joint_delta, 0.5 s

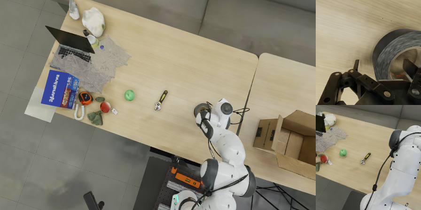R joints 1 48 2 -108 -2 157 -16, 607 36 21, 0 1 -100, -34 94 1, 89. Camera 383 345 1403, 10 4 -99, 37 -93 0

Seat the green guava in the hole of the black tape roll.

R512393505448505444518499
